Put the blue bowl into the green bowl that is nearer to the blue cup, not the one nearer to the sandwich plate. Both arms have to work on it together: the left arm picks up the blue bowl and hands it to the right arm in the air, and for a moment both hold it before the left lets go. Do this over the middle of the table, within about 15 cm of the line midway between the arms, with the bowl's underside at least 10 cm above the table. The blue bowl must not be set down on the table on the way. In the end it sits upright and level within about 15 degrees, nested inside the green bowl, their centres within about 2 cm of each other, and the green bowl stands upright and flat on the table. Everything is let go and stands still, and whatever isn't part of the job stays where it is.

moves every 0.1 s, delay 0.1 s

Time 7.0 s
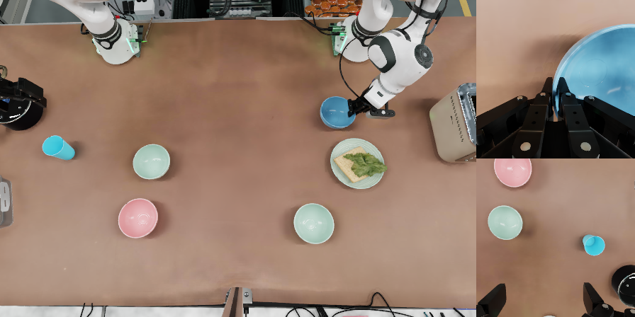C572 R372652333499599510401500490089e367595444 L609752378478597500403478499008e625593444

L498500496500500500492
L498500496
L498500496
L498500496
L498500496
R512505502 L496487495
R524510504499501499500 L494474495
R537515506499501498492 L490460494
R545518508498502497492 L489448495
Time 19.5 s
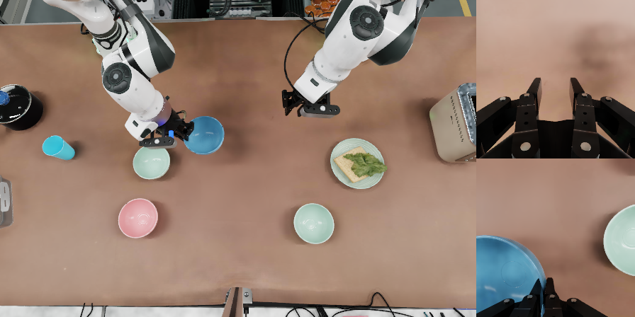C572 R454716338522598501402522500006e380601429 L540691349477597499403477499036e618593448

R447499498 L504497505
R448499498 L504496504
R448500497 L503497503
R448500497 L502498502
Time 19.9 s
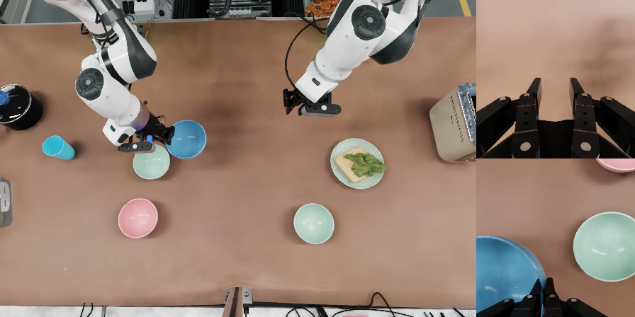C572 R440716335522598501402522500006e377600431 L541691350477597500403477499036e618593448

R449500497
R449502497
R450504497
R451506498
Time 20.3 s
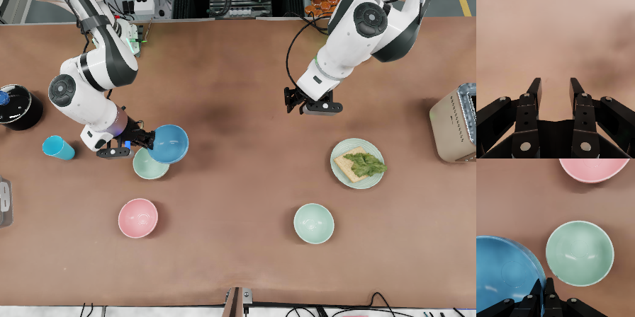C572 R425716331522598500402522500006e374599432 L542690351477597500403477499036e619593449

R454511499
R459515500
R466516501
R472516500
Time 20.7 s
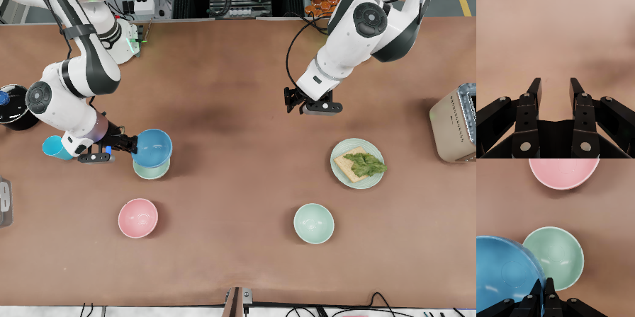C572 R412719328522598501402522500006e371599431 L542691351477597500403477499036e619593449

R481514500
R488516499
R492518499
R494519500
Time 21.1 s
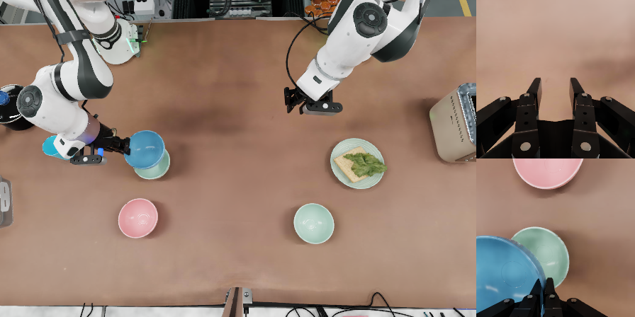C572 R407721328521598501402521500006e370599430 L542691351477597500403477499036e619593449

R494519500
R494518500
R494516500
R494516500
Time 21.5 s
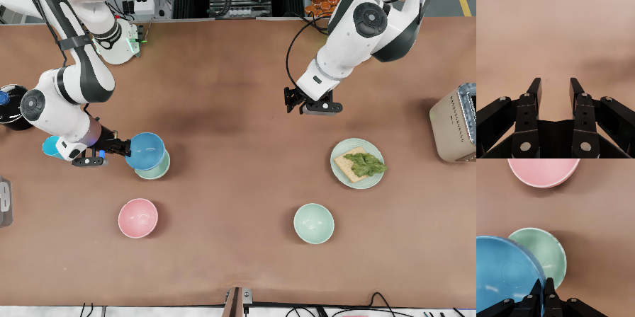C572 R406725328521598501402521500006e370600428 L542691351477597500403477499036e619593449

R495513500
R496511500
R496508500
R496507501
